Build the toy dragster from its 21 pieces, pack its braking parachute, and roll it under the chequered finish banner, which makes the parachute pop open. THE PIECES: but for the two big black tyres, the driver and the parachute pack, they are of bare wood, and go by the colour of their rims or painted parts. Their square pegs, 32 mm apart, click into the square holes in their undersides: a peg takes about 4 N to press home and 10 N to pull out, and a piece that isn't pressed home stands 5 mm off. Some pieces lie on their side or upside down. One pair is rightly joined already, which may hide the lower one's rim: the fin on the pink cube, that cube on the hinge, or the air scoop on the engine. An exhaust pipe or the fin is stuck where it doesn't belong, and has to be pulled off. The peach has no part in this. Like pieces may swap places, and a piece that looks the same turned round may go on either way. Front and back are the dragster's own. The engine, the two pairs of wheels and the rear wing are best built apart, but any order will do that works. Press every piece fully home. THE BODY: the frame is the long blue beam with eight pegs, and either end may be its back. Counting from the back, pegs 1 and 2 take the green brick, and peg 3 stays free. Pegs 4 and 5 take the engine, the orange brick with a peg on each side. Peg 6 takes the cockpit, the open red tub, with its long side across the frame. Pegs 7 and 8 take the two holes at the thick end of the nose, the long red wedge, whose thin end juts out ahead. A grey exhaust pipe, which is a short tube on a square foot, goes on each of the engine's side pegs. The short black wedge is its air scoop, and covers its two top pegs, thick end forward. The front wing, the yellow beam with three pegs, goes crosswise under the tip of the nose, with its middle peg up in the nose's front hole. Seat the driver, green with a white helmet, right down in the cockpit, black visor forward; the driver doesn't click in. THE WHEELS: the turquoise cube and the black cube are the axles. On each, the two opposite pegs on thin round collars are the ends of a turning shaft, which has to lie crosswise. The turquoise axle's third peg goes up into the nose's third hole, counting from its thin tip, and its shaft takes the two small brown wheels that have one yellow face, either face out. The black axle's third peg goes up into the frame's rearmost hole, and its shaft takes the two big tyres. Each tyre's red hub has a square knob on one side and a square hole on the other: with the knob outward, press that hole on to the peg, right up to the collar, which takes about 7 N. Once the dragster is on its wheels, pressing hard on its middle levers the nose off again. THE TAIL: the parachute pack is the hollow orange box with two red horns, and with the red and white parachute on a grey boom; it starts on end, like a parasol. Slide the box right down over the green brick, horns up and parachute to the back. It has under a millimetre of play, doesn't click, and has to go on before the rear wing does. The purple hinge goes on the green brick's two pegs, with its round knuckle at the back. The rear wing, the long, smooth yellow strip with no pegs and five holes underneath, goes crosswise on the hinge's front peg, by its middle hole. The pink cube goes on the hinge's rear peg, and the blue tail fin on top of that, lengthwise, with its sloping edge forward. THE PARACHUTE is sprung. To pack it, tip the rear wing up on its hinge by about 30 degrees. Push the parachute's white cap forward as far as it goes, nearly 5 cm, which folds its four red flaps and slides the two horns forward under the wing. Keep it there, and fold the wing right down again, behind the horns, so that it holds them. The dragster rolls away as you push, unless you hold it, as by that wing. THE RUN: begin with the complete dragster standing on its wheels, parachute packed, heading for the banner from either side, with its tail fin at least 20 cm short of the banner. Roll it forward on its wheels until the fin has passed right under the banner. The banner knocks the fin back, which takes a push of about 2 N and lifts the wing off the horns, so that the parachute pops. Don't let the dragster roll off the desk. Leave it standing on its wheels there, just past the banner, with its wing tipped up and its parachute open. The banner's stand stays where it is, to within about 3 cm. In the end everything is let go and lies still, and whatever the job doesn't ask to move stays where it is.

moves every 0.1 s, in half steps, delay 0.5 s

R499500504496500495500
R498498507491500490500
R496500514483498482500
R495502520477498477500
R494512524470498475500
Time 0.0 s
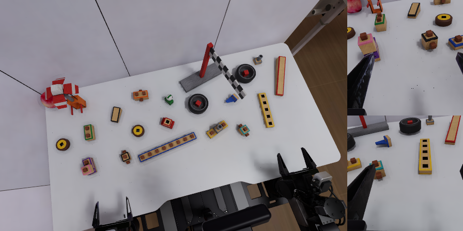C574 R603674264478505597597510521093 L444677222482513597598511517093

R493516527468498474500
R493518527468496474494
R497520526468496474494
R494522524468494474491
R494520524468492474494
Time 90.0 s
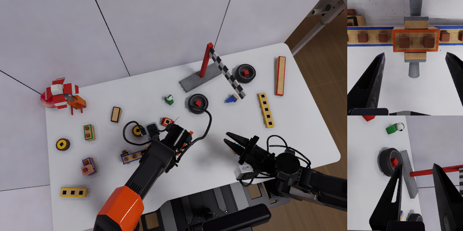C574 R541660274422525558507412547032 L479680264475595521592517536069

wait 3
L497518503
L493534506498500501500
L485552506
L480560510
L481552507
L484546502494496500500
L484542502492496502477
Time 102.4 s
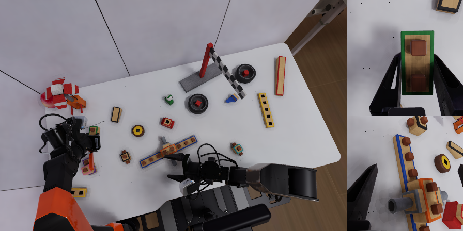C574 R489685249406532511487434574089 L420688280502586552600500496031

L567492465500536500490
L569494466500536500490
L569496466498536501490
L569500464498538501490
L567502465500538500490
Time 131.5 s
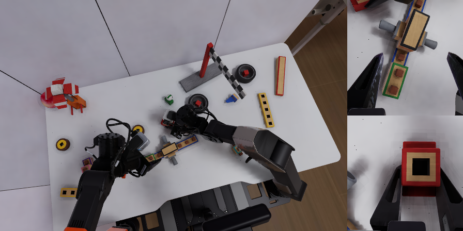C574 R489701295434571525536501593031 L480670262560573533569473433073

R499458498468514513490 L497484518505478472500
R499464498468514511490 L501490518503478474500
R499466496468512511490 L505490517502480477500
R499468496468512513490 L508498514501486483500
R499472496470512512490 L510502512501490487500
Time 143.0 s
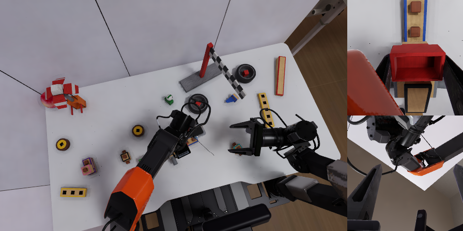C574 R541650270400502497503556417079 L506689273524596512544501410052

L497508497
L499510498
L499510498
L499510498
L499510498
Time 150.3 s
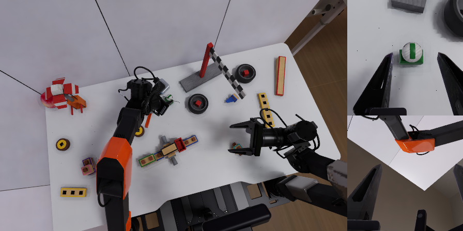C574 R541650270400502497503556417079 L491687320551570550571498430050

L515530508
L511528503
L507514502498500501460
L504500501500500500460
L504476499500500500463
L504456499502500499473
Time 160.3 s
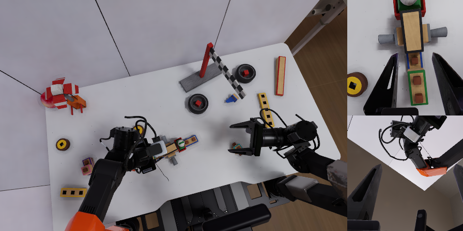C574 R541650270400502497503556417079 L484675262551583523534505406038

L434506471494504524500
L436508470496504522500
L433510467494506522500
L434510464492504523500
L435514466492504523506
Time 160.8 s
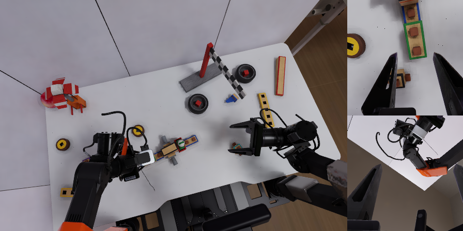C574 R541650270400502497503556417079 L467676254534593516527507404042

L433514467494504524506
L435514468494504522500
L435514468494504522500
L433518467494504524500
L437518468496504522500
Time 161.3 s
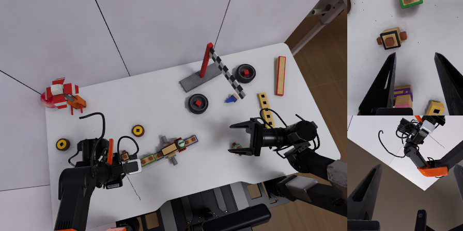C574 R541650270400502497503556417079 L451678248515598512519509402045

L437518468496504522500
L433520467494504524500
L437520468494502522500
L439522467494502522500
L435524468494504524500
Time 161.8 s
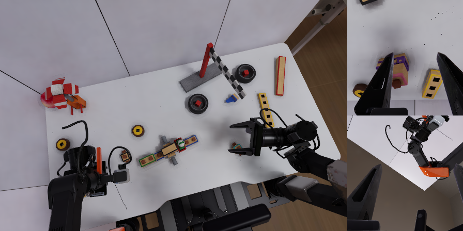C574 R541650270400502497503556417079 L435681240494600507512507401049

L439526467494504522500
L446526469495502520500
L453526474495502518500
L461522478496502516500
L470520481497502511500
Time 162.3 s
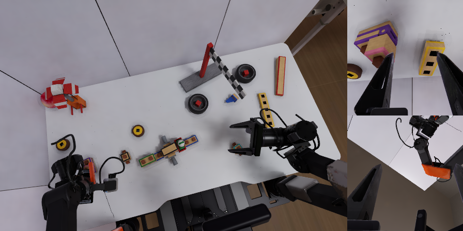C574 R541650270400502497503556417079 L418686233474596504505505400049

L477516484496500509500
L482514486498500507500
L485512492497502505500
L487512491
L490512493497500505500
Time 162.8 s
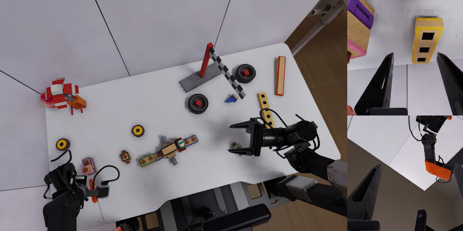C574 R541650270400502497503556417079 L406691228459591502500502400049

L490512493
L492514492497502503500
L492510494
L496506495
L499502498
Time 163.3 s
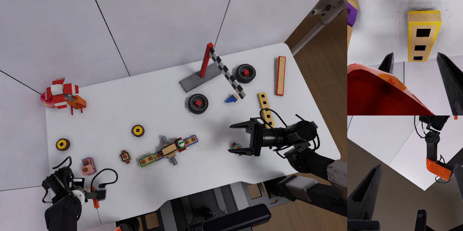C574 R541650270400502497503556417079 L402694226454589502499501400049

hold
hold
R504504505503506497500 L493512496499498502500
R507506509509512495500 L487522491499494502500
R516506514517518493500 L490530493
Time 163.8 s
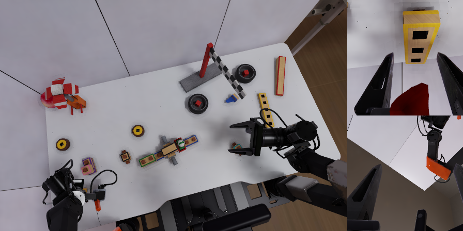C574 R541650270400502497503556417079 L400696225452588501498500400049

R524508518520522490500 L495532495
R530512525521524486500 L498518499500500500460
R534512526522524483500 L499506498500500500460
R537512529524524481500 L498498501500500500464
R540512530524524481500 L498498501500500500469
R543514534523522477494 L500498500500500500469
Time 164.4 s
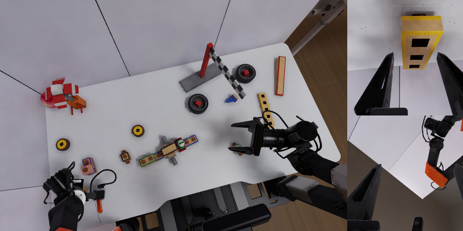C574 R543652272400507507499562422079 L398699225451587500500500400049

R545516535520520476494 L500498500500500500469
R546516537520520474493 L500480500
R549518540519518472500 L500460500
R546518539515514473500 L522450506503498495490
R547520541511514474500 L549452511505496488490
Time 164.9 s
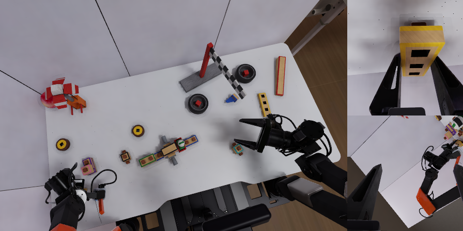C574 R551657279406520528497576436078 L398701224451587500500500400031

R536518532507512481500 L547466514503500489490
R531518529505508482494 L550472515503500487490
R533520528506506478494 L564476515501496481490
R536520532506508478500 L573476517500498479490
R524514520503506487500 L546482514501502487490
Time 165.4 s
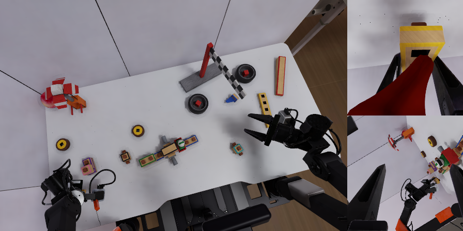C574 R562662287417535544509586449071 L401695224454589498503499400031

R524516520500504485500 L547484514500500485490
R532520526504504478500 L563484516500494479490
R538520533504506476500 L574482519500496477490
R540524532502504477494 L572482519500498477490
R541524534501504475494 L574482521499498475490
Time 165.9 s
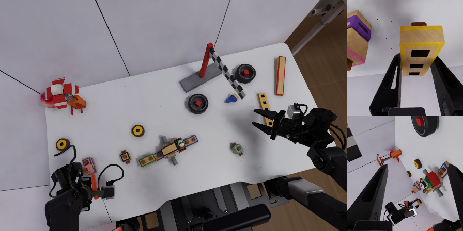C574 R570666293427545551522587455065 L415689226467594497506499400031

R540524532501504475500 L570484520500496477490
R540524530501502475500 L570486520499496475490
R542526532499500475500 L572486519499496473490
R538524531498500478500 L563488518500498477490
R538526533497500476493 L565488517500498477490
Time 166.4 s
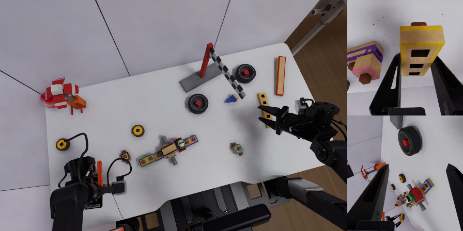C574 R578670299438555555537583458061 L431685229485599497512498401031

R542528532496498472493 L572486519499494475490
R537526529495498476500 L563488518500496479490
R538526531494498477500 L563490518502496477490
R540530532493496475500 L570488520501494473490
R535526530494496479500 L560490521502496479490
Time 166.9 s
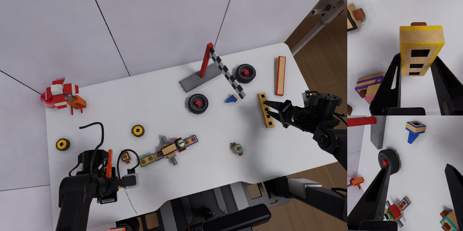C574 R587675306451566557555574461058 L448682234507600497518495402031

R537530529492494477500 L560492523502498479490
R540530532491492474500 L569490522501494473490
R533526530492496479500 L557492519500496477490
R533530530490494478500 L557492517500496477490
R538532531489490474500 L566490521501494473490
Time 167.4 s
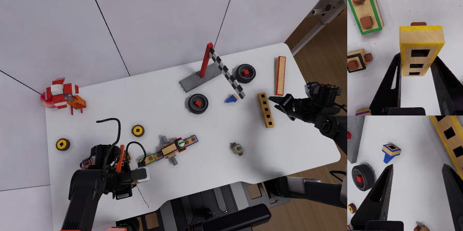C574 R596679313465576554571560462053 L464680238529596498523491403031

R531526529490492480500 L552494517502496479490
R531530529488492480500 L554496514500496477490
R536534533485488475500 L566492519498494471490
R527528530487492483500 L549496513500498479490
R527532530485490483500 L549496513500496479490
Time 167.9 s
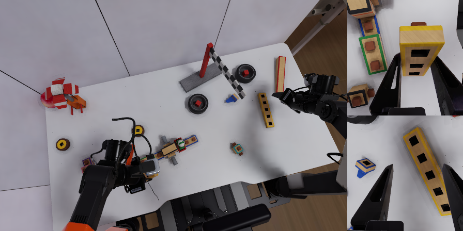C574 R604684319479585549584541466053 L479677243548587501527486405031

R534536534483484476500 L564492520498492471490
R525528530487490485500 L547496512500498479490
R518532528484490488500 L544498510500498479490
R523534531483484482500 L557494519500492471490
R520532536485486483500 L562494522501492466490
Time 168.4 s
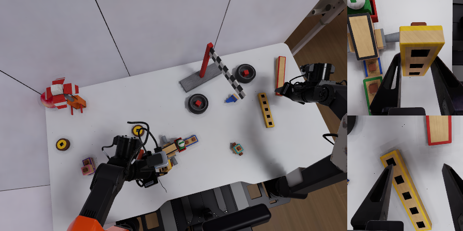C574 R612689326491591540593522471053 L492675248565576505529481406031

R513532523484490488500 L552498515500496471490
R506524513490494493500 L531502506500498484490
R500516508 L527500507500498484490
R497510503 L528496511499496482490
R496504501 L525500509501496483490
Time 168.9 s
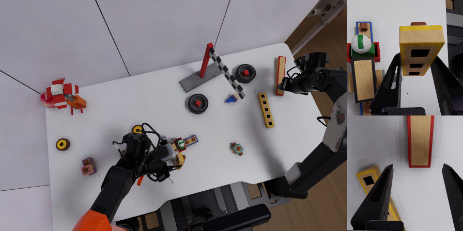C574 R618693333502595530598504481053 L505672254581558511531474408031

R496504499 L519502507500498484490
R496504501 L514500506500498484490
R498504501 L512500507498498486490
R498504501 L509502504499498490490
L504500505499498490490
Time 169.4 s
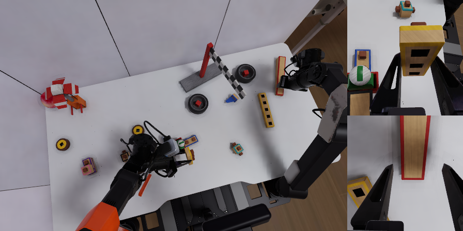C574 R620696336505597525599499483053 L513671258589542515530469410031

L498500507499496488490
L496502507500496492490
L497504503
hold
hold
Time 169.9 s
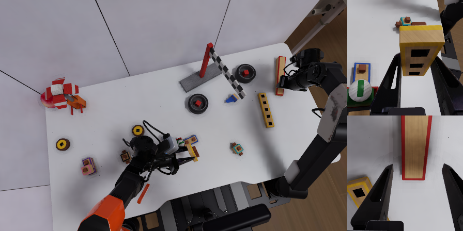C574 R619696336505597525599499484053 L516670261593531518529465411031

hold
R501510502501502504500 L505504496499504498490
R499522504502504506500 L510506493
R501530504502504506500 L509508493
R503534503 L507504494
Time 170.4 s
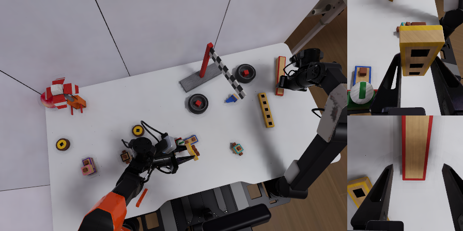C574 R619696336505597525599499484053 L515670262594527520529464411031

R501530502 L503502497
R498524501
R498510501501502502460
R499498502502500501460
R499494504502500501460
R499496504502500501469
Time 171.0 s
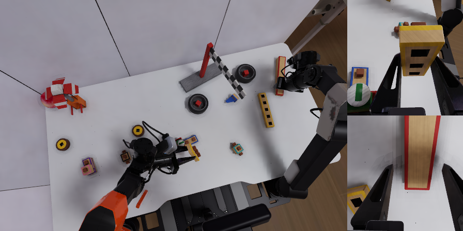C574 R619701337503597526599501484053 L516670261595526518527464411031

R501496502501500502469
R501496502500500500469
R503478503
R507460502502502501490
R489452484508504508490
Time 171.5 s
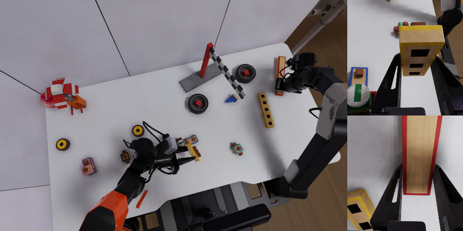C574 R619704337503597525599501483031 L516670261595526518527464411031

R470448467514504515490
R474458468513502511490
R469458465514502513490
R457462456516504520490
R455464450516502520490
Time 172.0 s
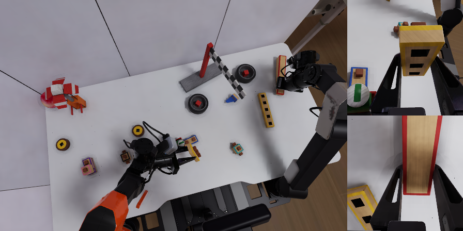C574 R618701336502597524599503483031 L517670261595526518527464411031

R453460451516500520490
R449460450515500523490
R449464452513500523490
R449466452511500524490
R445466453511500524490
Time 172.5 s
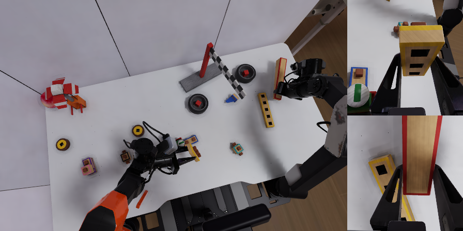C574 R610694327489594532597518481031 L517670261595526518527464411031

R448468454510498522490
R444468455508496523490
R441470454507496525490
R444472455506496523490
R444474455505496524490
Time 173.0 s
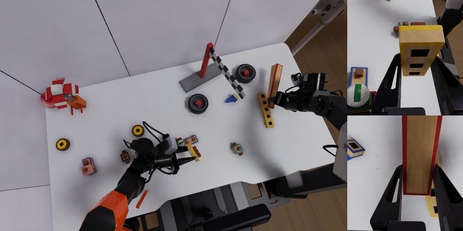C574 R598689316471587539591538482031 L517670261595526518527464411031

R440472455503494526490
R442476456503492524490
R443476458500492523490
R438476455499490525490
R441478460500490523490
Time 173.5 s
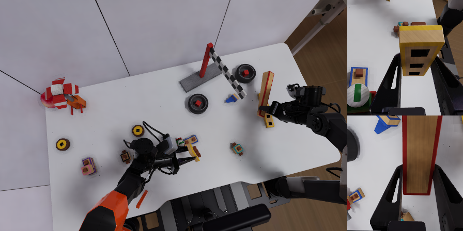C574 R585684305454579541581556484031 L517670261595526518527464411031

R441478458498490523490
R436476458496488524490
R443480460496488522490
R443480460495488520490
R438480457492486523490
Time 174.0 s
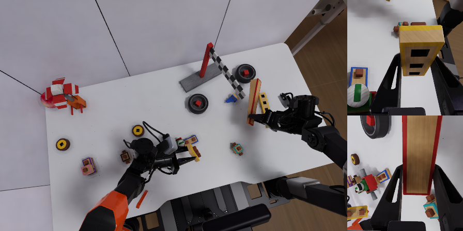C574 R571680296436568537568572486031 L517670261595526518527464411031

R442480462493486521490
R442484462493484519490
R437482461489484522490
R445486466490484517490
R445490468490484515490
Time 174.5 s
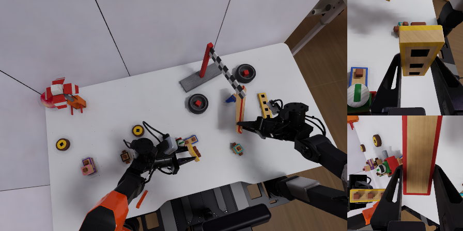C574 R557676287422556528555582485031 L517670261595526518527464411031

R437486468484482519490
R446490471487484514490
R449494475489482511490
R448490477487482512490
R449488481487484512490
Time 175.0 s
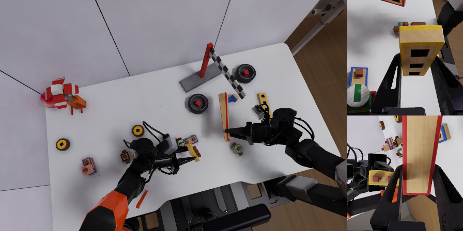C574 R544672279411544515542589484031 L517670261595526518527464411031

R468496488493490506490
R475496491495492505490
R475492492493492506490
R473490493493490506490
R478494494495492505490
